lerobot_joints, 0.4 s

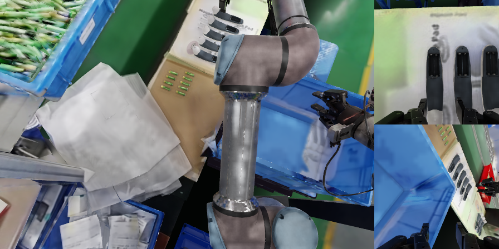R joints 116 -78 149 -212 -93 96, 382 81 220, 72 29 -63, 60 20 77, 43. L joints 88 -23 34 -101 -90 -67, 883 341 94, 1 1 -100, -91 41 0, 46. Camera 103 494 903, 27 1 -96, 1 -100 -1
{"right_j1.pos": 115.8, "right_j2.pos": -78.2, "right_j3.pos": 149.0, "right_j4.pos": -211.8, "right_j5.pos": -92.7, "right_j6.pos": 95.5, "right_grip.pos": 49, "left_j1.pos": 87.5, "left_j2.pos": -23.4, "left_j3.pos": 33.8, "left_j4.pos": -100.6, "left_j5.pos": -89.6, "left_j6.pos": -67.1, "left_grip.pos": 53}

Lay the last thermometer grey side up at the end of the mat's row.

{"right_j1.pos": 115.8, "right_j2.pos": -78.2, "right_j3.pos": 149.0, "right_j4.pos": -211.8, "right_j5.pos": -92.7, "right_j6.pos": 95.5, "right_grip.pos": 48, "left_j1.pos": 89.1, "left_j2.pos": -38.5, "left_j3.pos": 48.6, "left_j4.pos": -100.6, "left_j5.pos": -89.7, "left_j6.pos": -65.6, "left_grip.pos": 52}
